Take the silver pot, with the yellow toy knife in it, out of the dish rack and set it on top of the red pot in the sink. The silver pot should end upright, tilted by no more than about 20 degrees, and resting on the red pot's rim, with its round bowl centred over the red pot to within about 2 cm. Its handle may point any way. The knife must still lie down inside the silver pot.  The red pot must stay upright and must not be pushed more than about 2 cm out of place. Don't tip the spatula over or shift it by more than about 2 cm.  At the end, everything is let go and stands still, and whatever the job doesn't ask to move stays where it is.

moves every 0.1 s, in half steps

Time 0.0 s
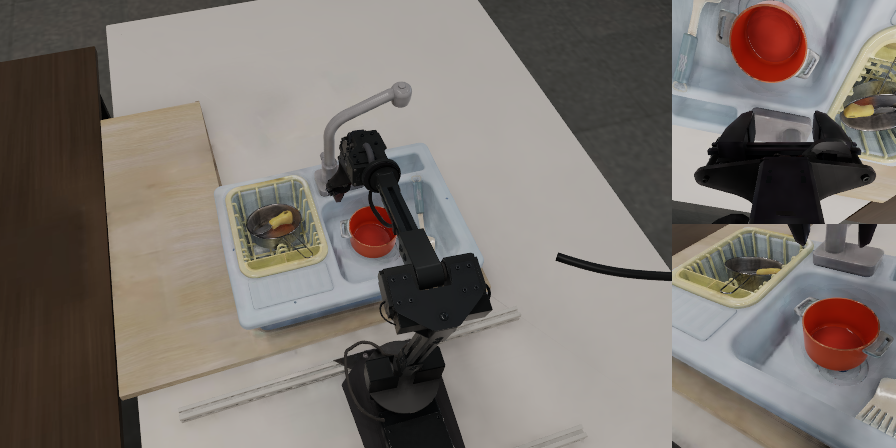C555 R504682397487594531414505450052

R483502494496490499495
R461508486489478496495
R440512478481464493491
R418514474477448492493
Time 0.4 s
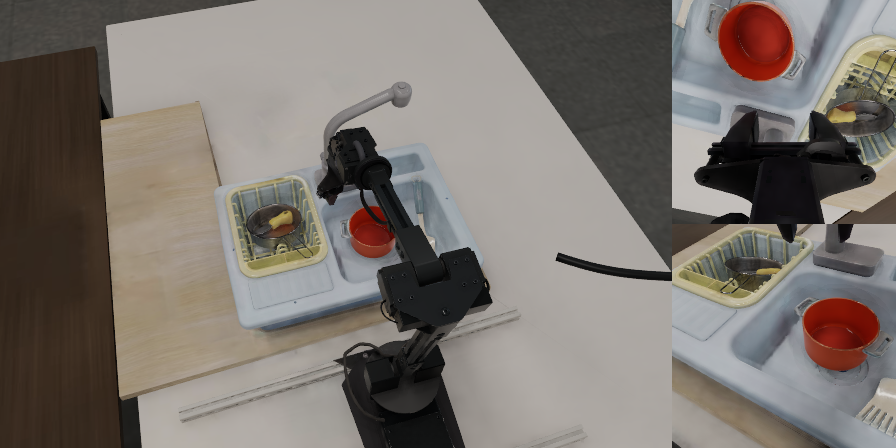C555 R498682395486596524421504438043

R401522468474440490491
R392524465470436489494
R390532462470434489491
R395538462469436491494
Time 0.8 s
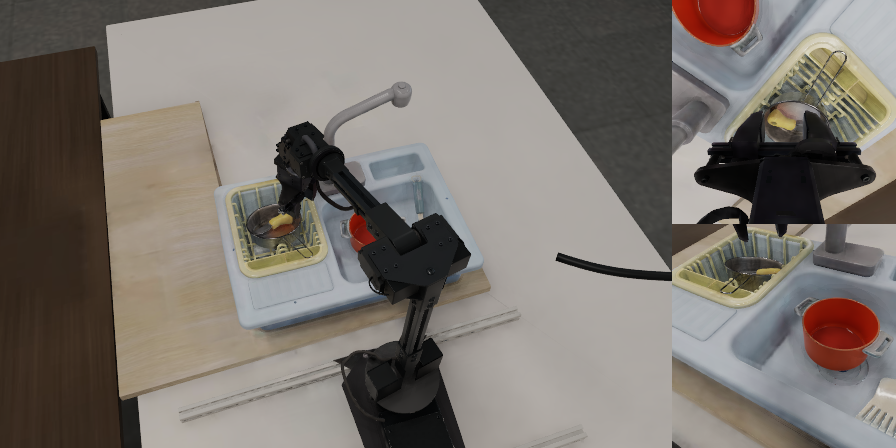C555 R480686388490599501452496412033

R413544464471446492491
R431546468477454494494
R454540475483466494500
R467532479487476495500
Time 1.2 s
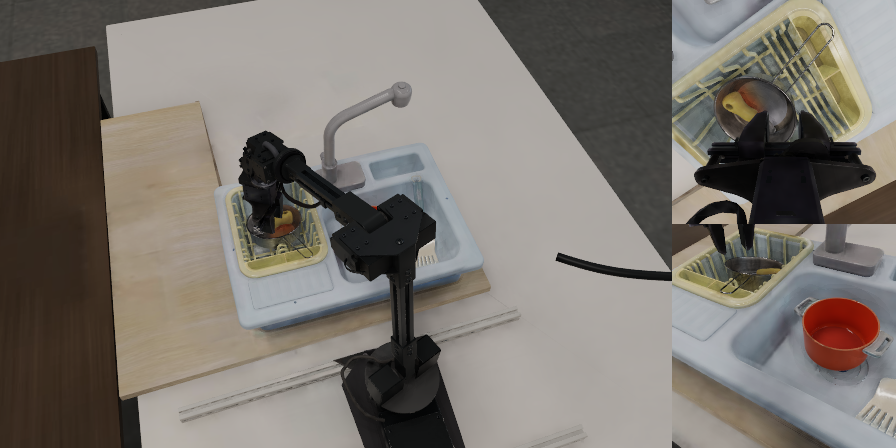C555 R470693384496599488476487404026

R480518484490486498500
R488510487494492500500
R489506490494494500500
R491506490496494501500
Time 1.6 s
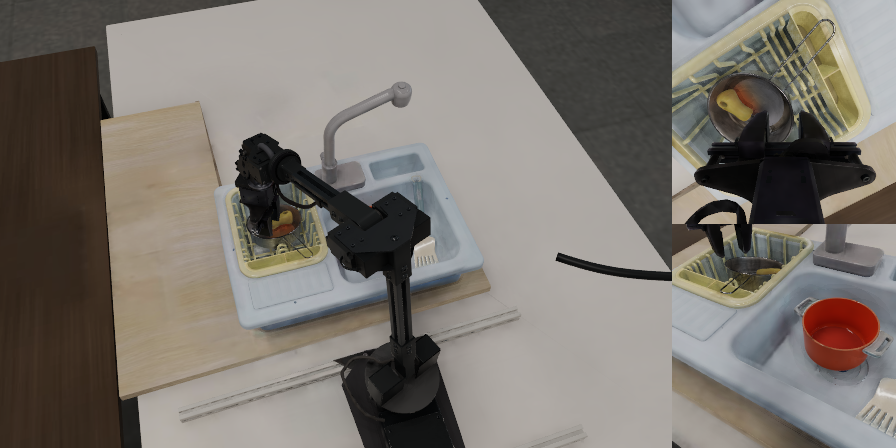C555 R469694384497599486478486404026

R489508490496494501500
R489508490496494501500
R489508490496494501500
R489508490496494501500
R489508490496494501500
R489508490496494501500
R489508490496494501500
R493506491
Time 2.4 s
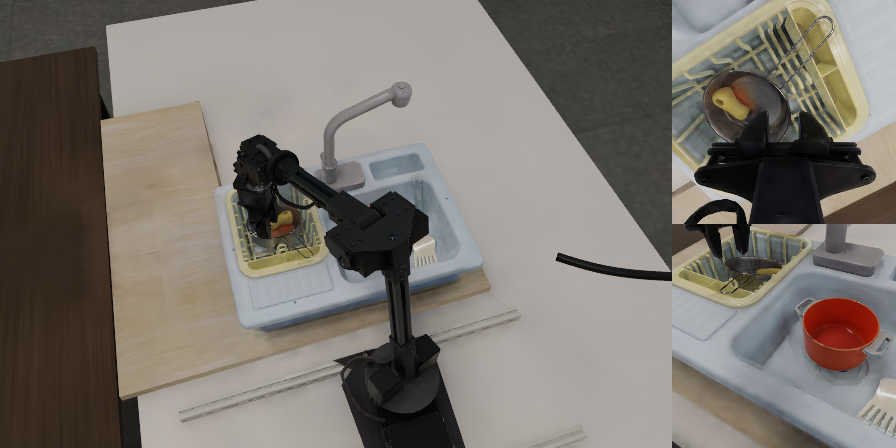C555 R468694383497599485480485403026

R496502494
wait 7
R499516496
R498530493499500504500
R499538491
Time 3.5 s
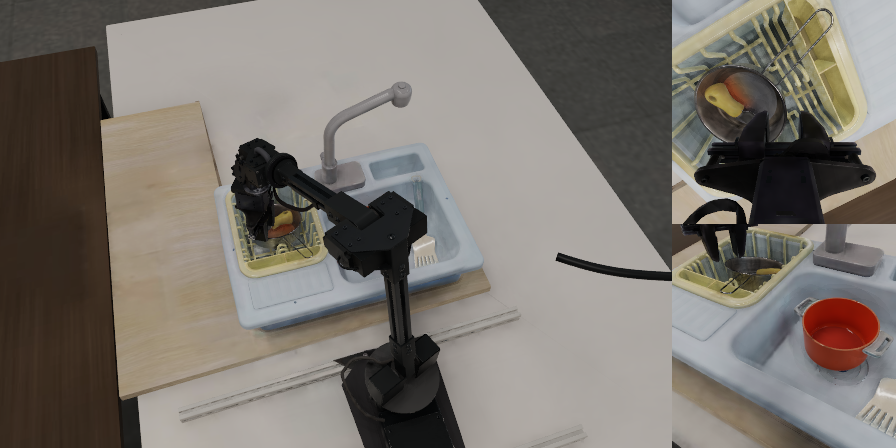C555 R467696382495599484481483403026

R501542492499500502500
R501534496
R501524498
R500514500502500501474
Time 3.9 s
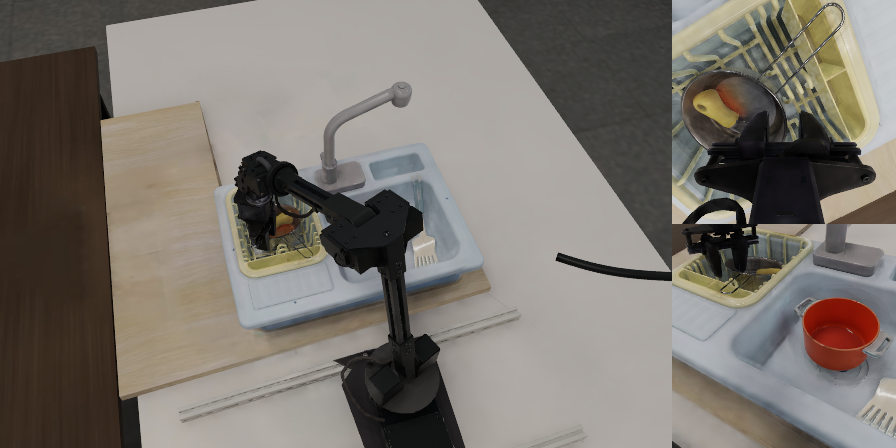C555 R467701381495599484481483403020

R501508503502500501474
R503490503502500501487
R504472501504500501495
R506440500520502503495
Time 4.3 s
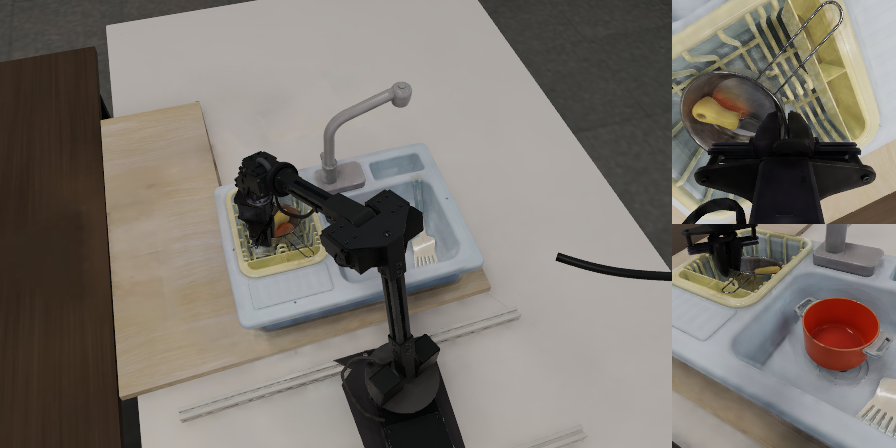C555 R467700381494599485481484403006

R510412497534502506495
R544404495543500509495
R583418490546502508495
R615450495530504505495
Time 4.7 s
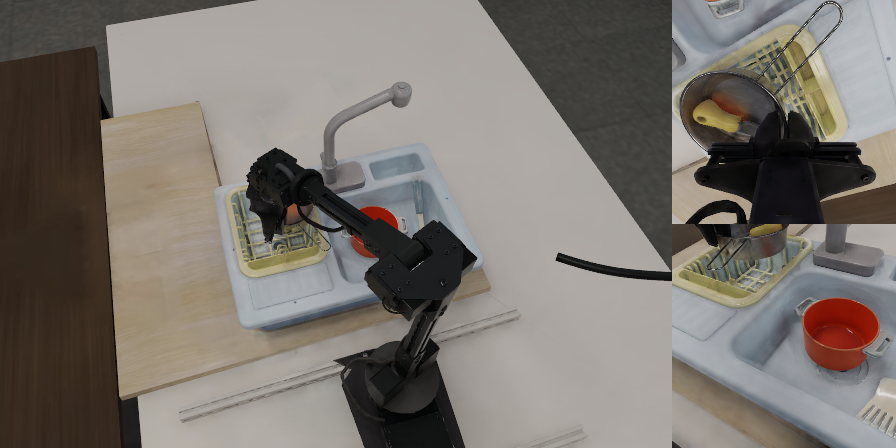C555 R477685377491599508485506401006

R630470505516504504495
R638498512508510503495
R633512508505510504495
R611530506504510501495
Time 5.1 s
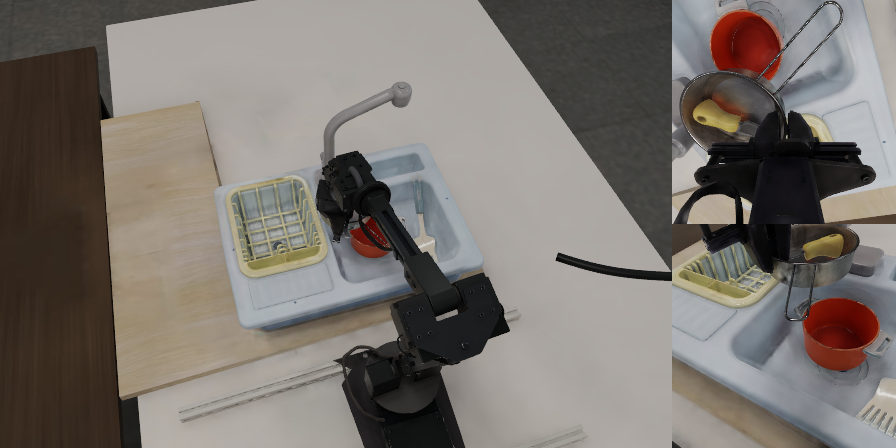C555 R502685378491599511486510401006

R589542507504510501495
R554540503504506501495
R533530502504508501495
R516516504503506499495
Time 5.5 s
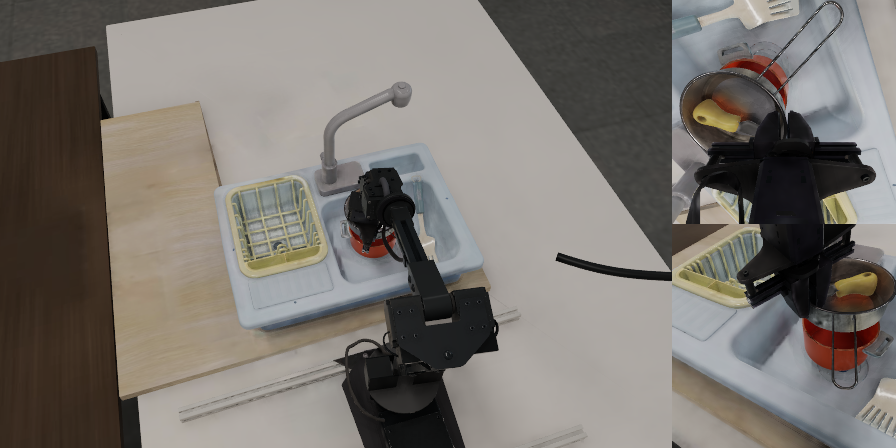C555 R510692378490599512484510402006

R509506503
R507500505
R507500505
R507502505
R507500505
R507500505
R507500505
R507500505
R507500505
R507500505
R507500505
R507500505
R507500505
R507500505
R507500505
R507500505
R507500505
R507500505
R507500505
R507500505
R507500505
R507500505
R507500505
R507500505
R506514502
R506526500500504500495
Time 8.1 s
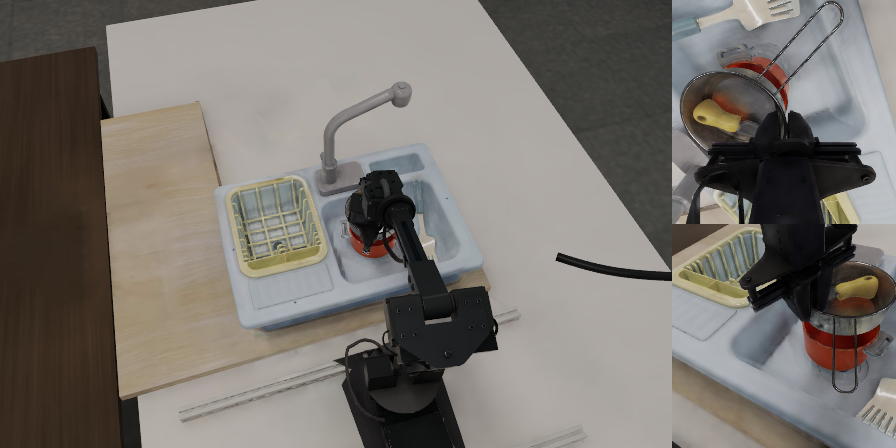C555 R511694378490599512484511402006

R509530499
R508526501
R506518502
R506514502
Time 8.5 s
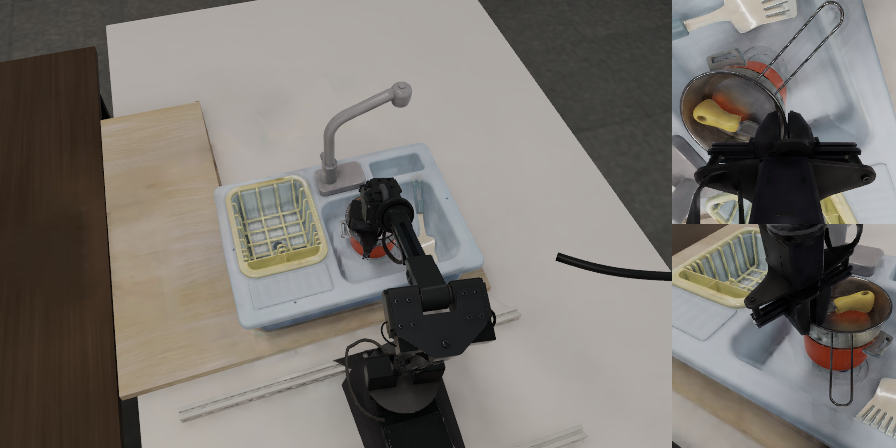C555 R511697378490599512483510402006

R506510502502502501517
R506506500500502500517
R506506500500504500512
R508504501
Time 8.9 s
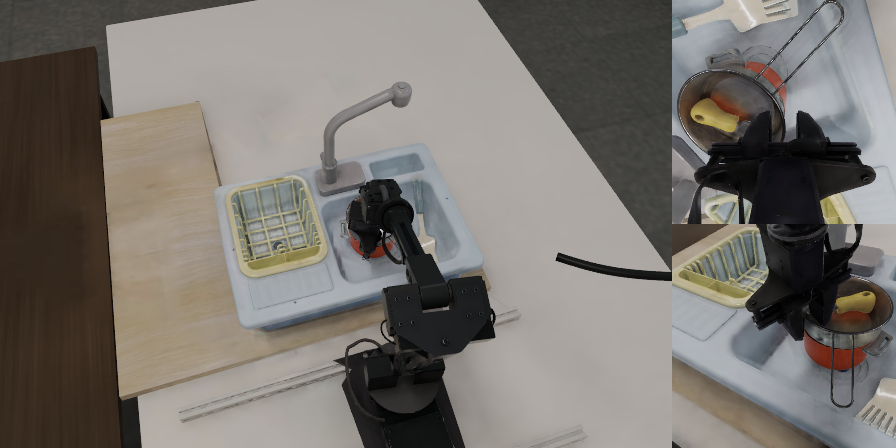C555 R511698378490599512484510402021

R508504501
R506504500
R506504500
R509486499
R510468497
R508438501
R506414506
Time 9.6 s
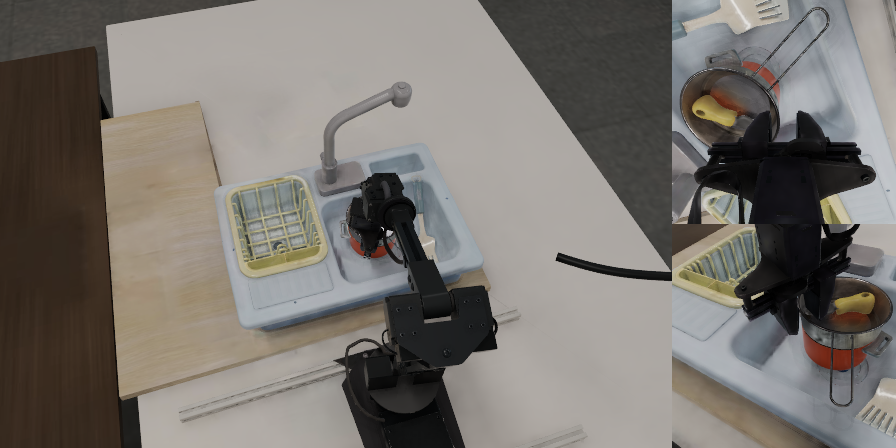C555 R511692376490599509484507401021

R502412529507504498530
R498422540505504498530
R498450540503504499518
R500480536
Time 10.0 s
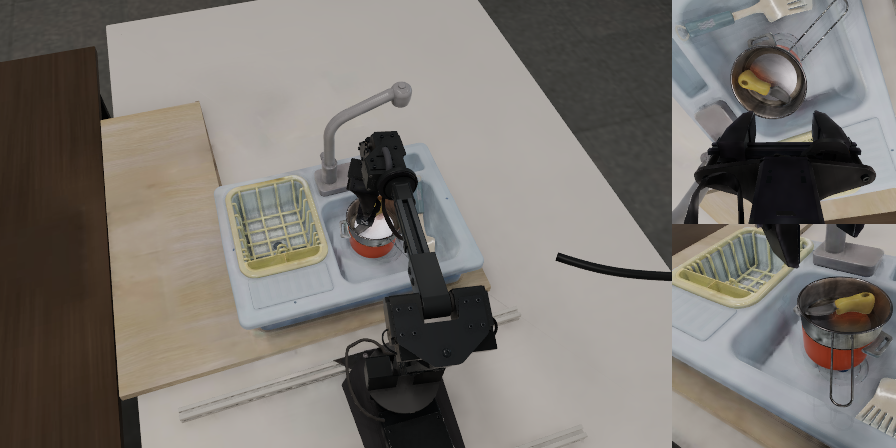C555 R510678383489599512483510402051

R503496520
R505498508
R508500503
R508500503
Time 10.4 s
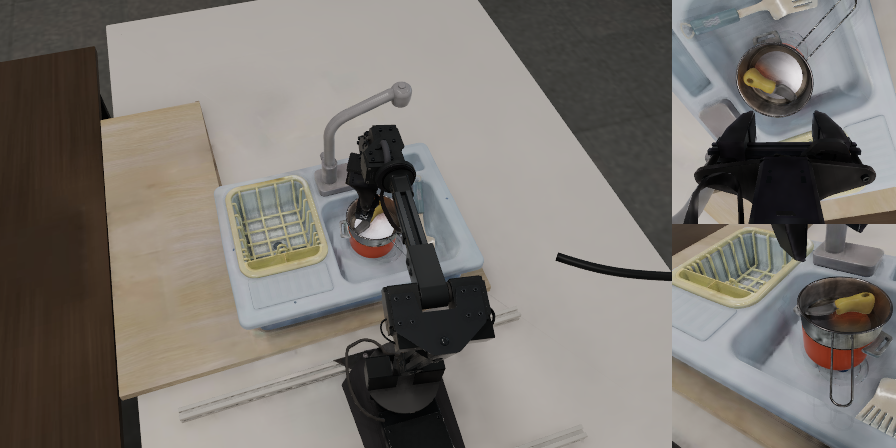C555 R509678384489599512483509402051

R506498502
R506498502
R508500503
R508500503
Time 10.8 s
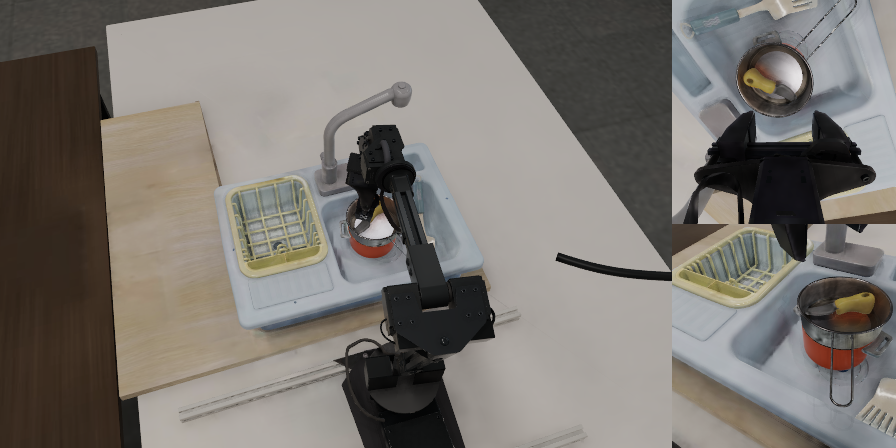C555 R509678384489599512483509402051

R508498503
R508498503
R508498503
R506498502
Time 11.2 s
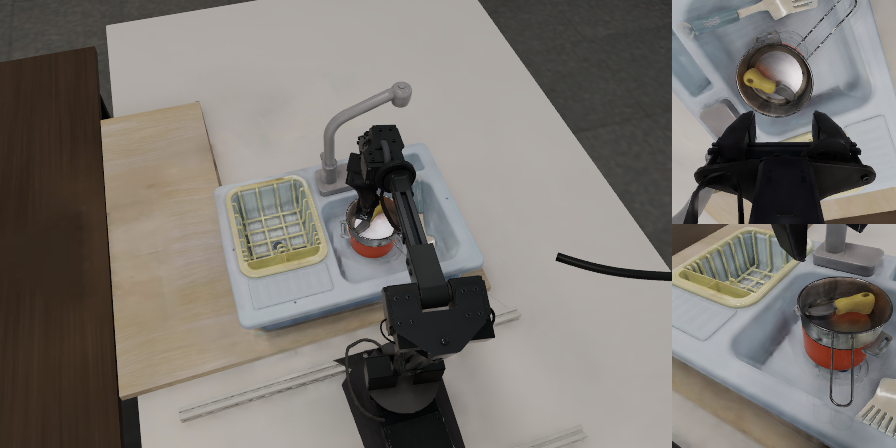C555 R509678384489599512482510402051

R506500502
R506500502
R506500502
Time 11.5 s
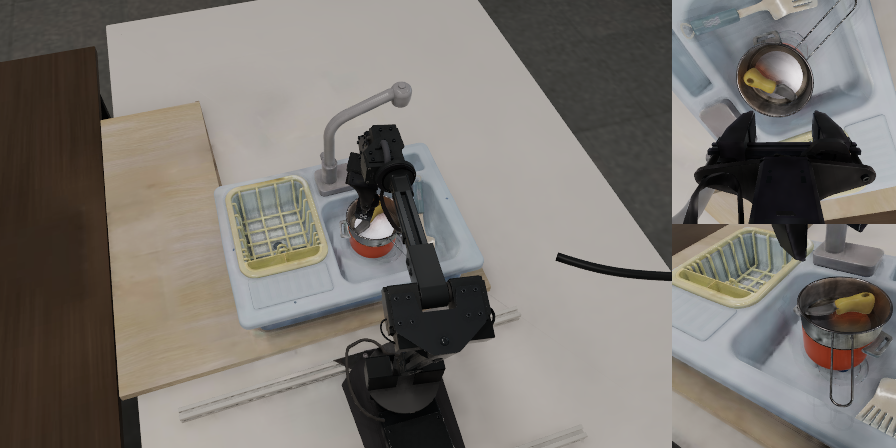C555 R509678384489599512482510402051

R506500502
R506500502
R504500501
R504500501
R506500502
R506500502
R506500502
R506500502
R504500501
R504500501
R506500502
R506500502
R506500502
R506500502
R504500501
R504500501
R506500502
R506500502
R506500502
R506500502
done
